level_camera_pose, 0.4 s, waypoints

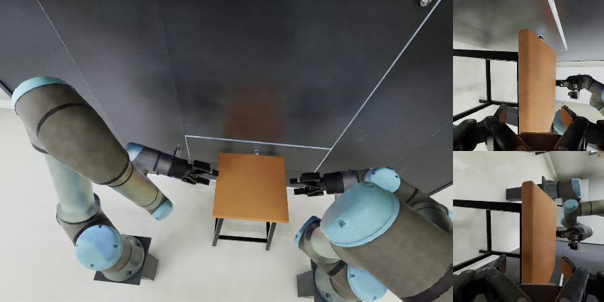R 267 806 366, -90 42 8, -42 -91 4, 84. L -29 803 395, 90 42 -8, 42 -91 -4, 84. Camera 1160, 2 84 54, 100 -3 0
R567702341410542508458409504084 L493701349590542492542409496084

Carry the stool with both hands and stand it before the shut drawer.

R569700341410543508458409504084 L491700349590542492542409496084
